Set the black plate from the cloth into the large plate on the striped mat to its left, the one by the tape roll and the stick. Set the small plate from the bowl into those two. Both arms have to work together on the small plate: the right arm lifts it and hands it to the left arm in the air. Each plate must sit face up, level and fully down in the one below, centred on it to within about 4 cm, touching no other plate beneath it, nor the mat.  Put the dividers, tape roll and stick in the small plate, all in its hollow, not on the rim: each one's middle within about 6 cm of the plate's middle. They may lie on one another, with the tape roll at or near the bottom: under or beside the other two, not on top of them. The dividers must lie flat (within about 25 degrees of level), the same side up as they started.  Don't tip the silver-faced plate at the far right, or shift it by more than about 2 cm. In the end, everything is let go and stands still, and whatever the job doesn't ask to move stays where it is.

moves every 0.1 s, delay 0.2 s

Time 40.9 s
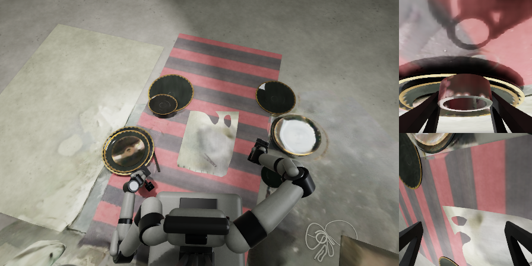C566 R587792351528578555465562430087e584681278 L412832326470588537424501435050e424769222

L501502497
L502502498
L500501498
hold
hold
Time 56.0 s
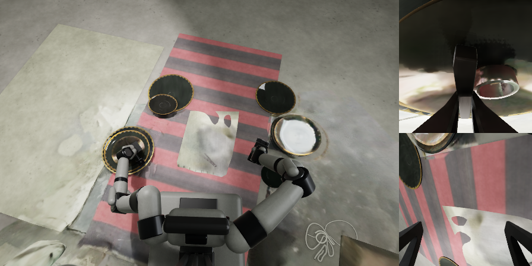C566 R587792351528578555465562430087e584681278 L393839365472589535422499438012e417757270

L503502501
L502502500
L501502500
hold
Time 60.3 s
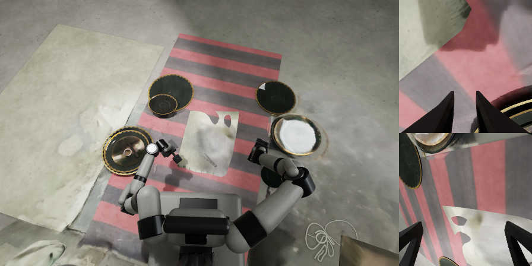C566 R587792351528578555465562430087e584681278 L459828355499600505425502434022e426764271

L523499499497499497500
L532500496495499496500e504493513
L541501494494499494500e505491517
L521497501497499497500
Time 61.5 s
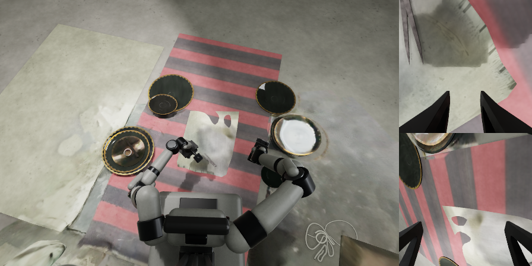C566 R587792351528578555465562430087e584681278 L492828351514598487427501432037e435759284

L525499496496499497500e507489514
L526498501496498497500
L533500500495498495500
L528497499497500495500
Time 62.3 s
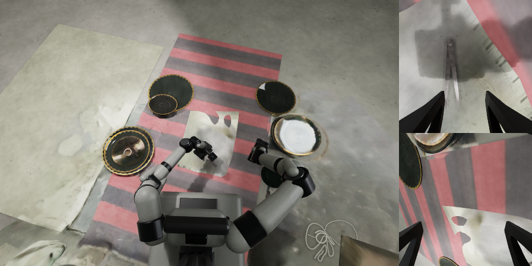C566 R587792351528578555465562430087e584681278 L515830348524594476428501431043e448757291

L516501500498499497500
L508504501
L502508501e505494506
L499509501e504494506
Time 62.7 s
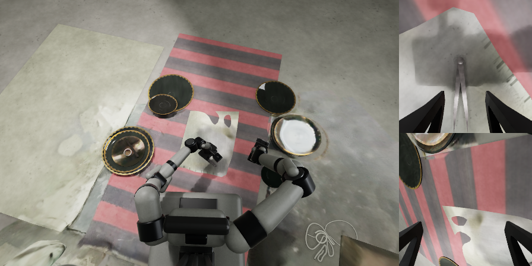C566 R587792351528578555465562430087e584681278 L523832347527592472429500430043e453756294

L499506501
L503504502
L502505501
L500505502
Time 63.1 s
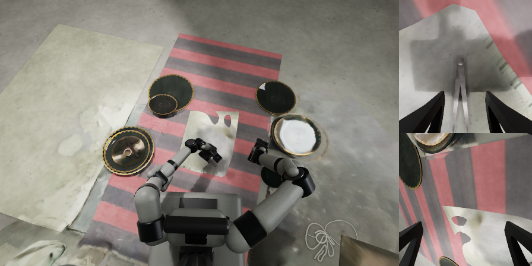C566 R587792351528578555465562430087e584681278 L523835346527592472429500430043e455755295

L500505502
L500503502
hold
hold
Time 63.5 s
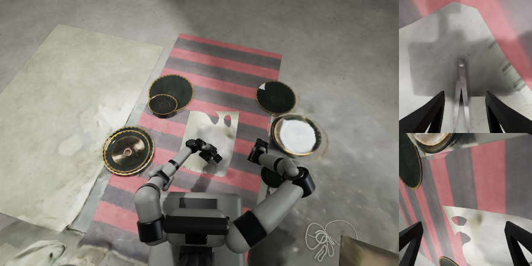C566 R587792351528578555465562430087e584681278 L523837347527592472429500430043e457755295

hold
hold
hold
hold
hold
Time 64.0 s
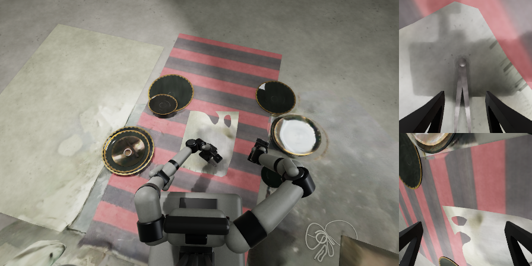C566 R587792351528578555465562430087e584681278 L523837347528592472429500430043e458755295

L500510502
L500520505
L501522502
L505515502
L506512502
L506512501
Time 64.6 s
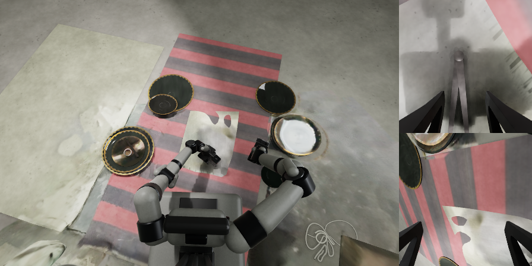C566 R587792351528578555465562430087e584681278 L521846348527592472429499429043e464753297

L507507498500500499460
L509504493498501499460
L504501496499500499472
L500502497499500500485
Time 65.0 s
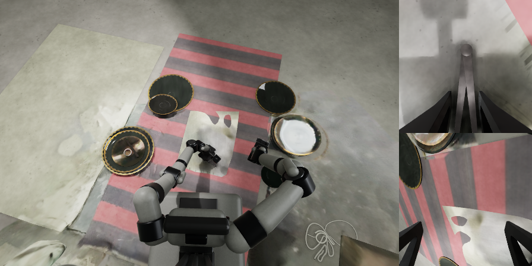C566 R587792351528578555465562430087e584681278 L522849350528592474429501429022e471752299

L499501499500500501485
L496501500500499501485
L498491499
L496481501
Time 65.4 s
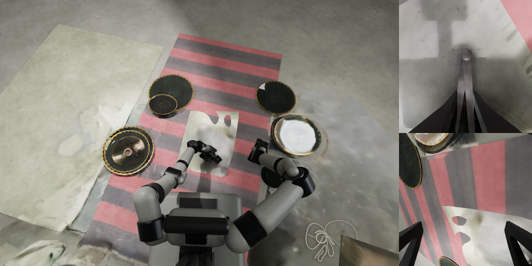C566 R587792351528578555465562430087e584681278 L524849349528592473429501430016e472752299

L492470507
L490464512
L492468509e484469510
L496472505e487474507
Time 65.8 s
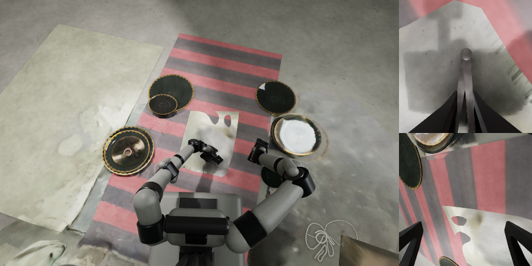C566 R587792351528578555465562430087e584681278 L525841346528591471428500430016e467743303

L495484506
L495494504
L497500499
L498502497
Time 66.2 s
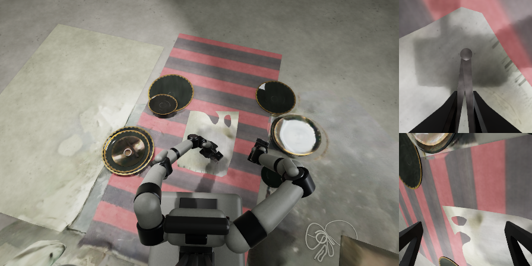C566 R587792351528578555465562430087e584681278 L524832349529592473429502430016e462735305

L498502497
hold
hold
hold
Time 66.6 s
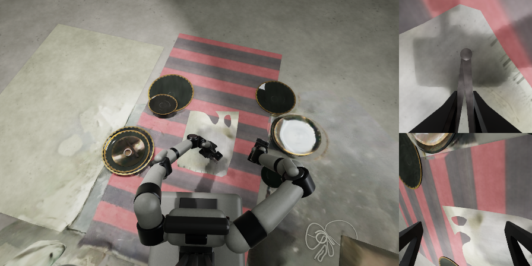C566 R587792351528578555465562430087e584681278 L523832349528592473429501430016e462735305

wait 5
L493500501500496500490
L486500501500492500490
L472500503500487501490
L464499506500483501490
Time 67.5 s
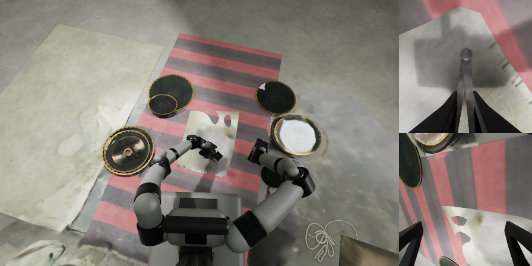C566 R587792351528578555465562430087e584681278 L523832348530592473432501427016e459735305

L460499507501481501490
L459499506501480501490
L459498504500480501490
L459498505500480500490
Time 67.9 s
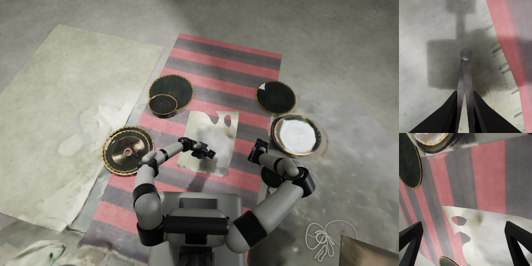C566 R587792351528578555465562430087e584681278 L510832349535592481451500413016e446733303

L460499505501480500490
L460499504501480501490
L461499503500481501490
L461499504500481500490
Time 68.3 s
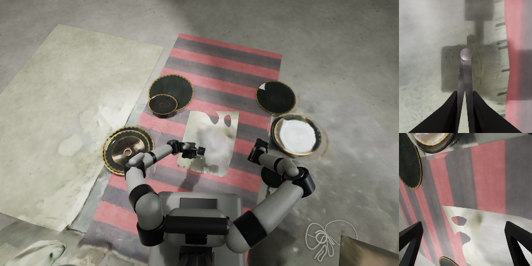C566 R587792351528578555465562430087e584681278 L495832351539592492478500402016e434730299

L461499504500480500490e476499484
L461499504500479501490e477500484
L462500503500480500490
L461500502500480500490
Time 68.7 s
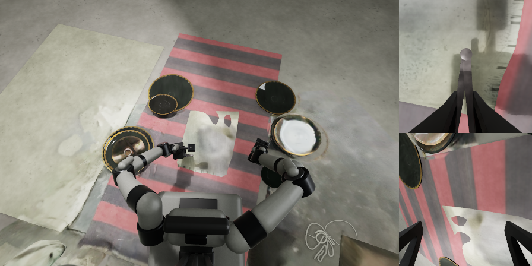C566 R587792351528578555465562430087e584681278 L480831353539592503506500400016e425728294

L461499504500480500490
L461498504500480500490
L462499504501480500490
L462499503501480501490
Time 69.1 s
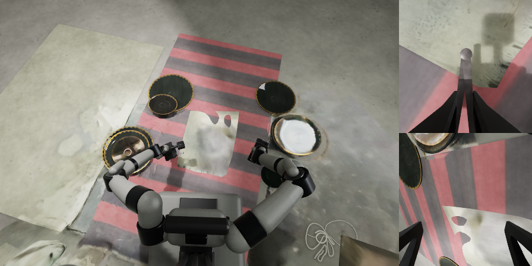C566 R587792351528578555465562430087e584681278 L465831354537592513534499406016e418727289

L462499503500480501490
L462499504500480500490
L462498504501480500490
L461499502500480500490
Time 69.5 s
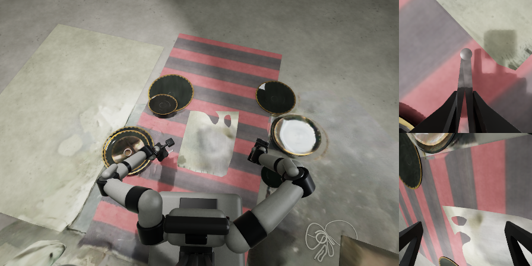C566 R587792351528578555465562430087e584681278 L450830356532592523559500420016e413726284

L460500502500480501490
L460499504500480501490
L460499503500480500490
L457500502500479501490
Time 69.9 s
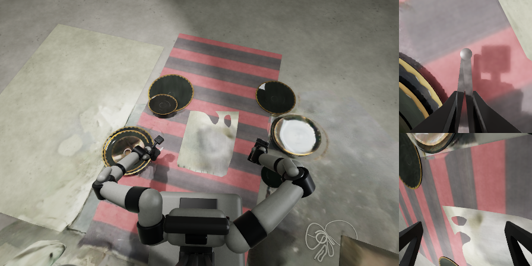C566 R587792351528578555465562430087e584681278 L437829357525592531579499439016e410725281

L457500502500479501490
L459500502500480501490
L458500502500480501490
L459500502500480501490e498508496
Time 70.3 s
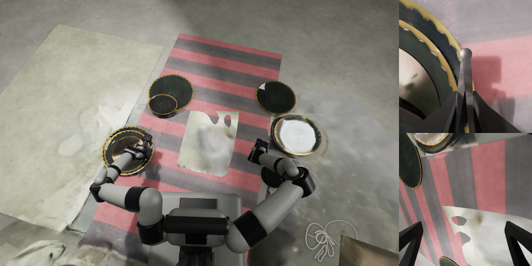C566 R587792351528578555465562430087e584681278 L422829359515592537593499464016e408726279

L459500502500480501490e498508497
L460501500499479501490
L460502499499479501490
L463500503501480500490
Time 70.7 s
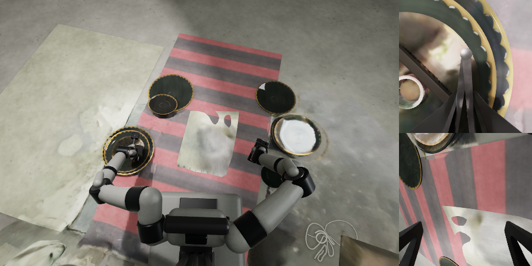C566 R587792351528578555465562430087e584681278 L405828361503592540600500492016e407728278

L468502504501482499490
L471505501500484500490
L483506500499489500490
L495512501500495499490
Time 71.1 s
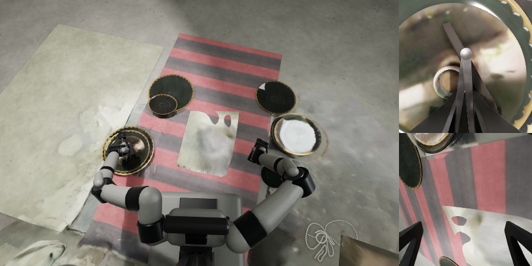C566 R587792351528578555465562430087e584681278 L390828361492592539598500519016e408730280

L499515503
L499516501500499500490
L500513501
L501508503
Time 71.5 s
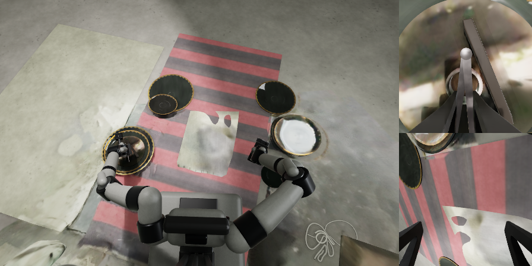C566 R587792351528578555465562430087e584681278 L386832361489592537596501527016e411733282

L500506504
L499506503
L500507503
L501507503
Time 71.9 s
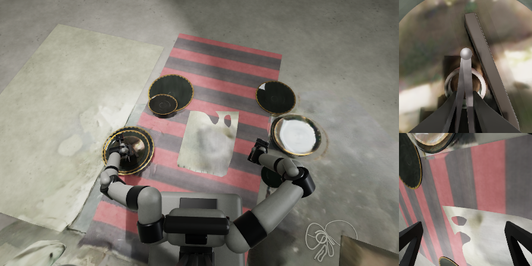C566 R587792351528578555465562430087e584681278 L386836361489593536596501528016e414736284

L501508502
L501506502
L501503502
L500501502e503498504
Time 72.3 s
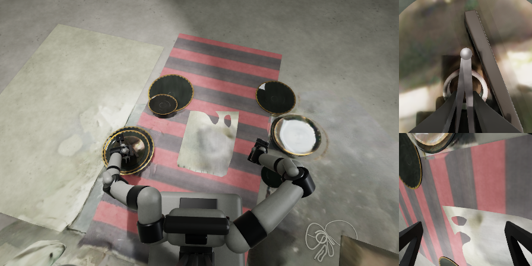C566 R587792351528578555465562430087e584681278 L386838361489592536596501528016e415737285

L499500502e503497504
L501499502
L503498505
hold
